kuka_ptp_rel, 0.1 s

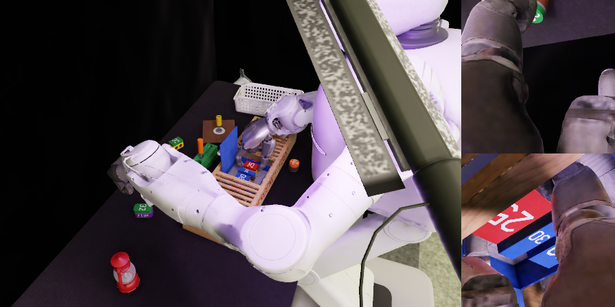R joints 24 -30 39 111 -136 36 -33, 347 -24 33, -1 11 -99, -100 -9 0, 42, tips -51 -69 201, -49 -122 201, -26 -77 96, -5 -81 91, 14 -87 80. L joints 52 -50 44 80 -107 27 -5, 557 256 143, 6 -33 -94, 98 17 0, 60, tips -49 61 200, -48 131 199, -22 72 103, -2 75 100, 16 82 88. Camera 82 756 804, 30 -69 -66, -91 -40 1

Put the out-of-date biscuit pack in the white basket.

R: PTP_REL {A1 0.13, A2 0.00, A3 0.73, A4 1.56, A5 0.89, A6 1.63, A7 -0.85}
R: GRIP(22.2)
L: GRIP(61.5)
